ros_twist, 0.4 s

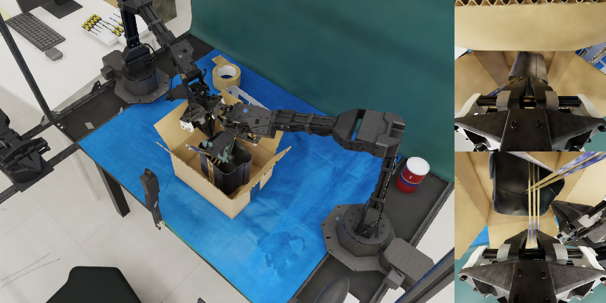R -26 -31 193, 37 35 -86, -20 93 29, 15. L -65 50 143, -4 -33 -94, 100 2 -5, 0. Camera -617 -523 1074, 46 41 -79, 67 -74 0

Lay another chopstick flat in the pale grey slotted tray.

right_twist: {linear: {x: 0.006, y: 0.001, z: -0.013}, angular: {x: 0.00, y: 0.00, z: 0.00}}
right_gripper: {position: 0.016}
left_twist: {linear: {x: 0.000, y: 0.000, z: 0.000}, angular: {x: 0.00, y: 0.00, z: 0.00}}
left_gripper: {position: 0.000}
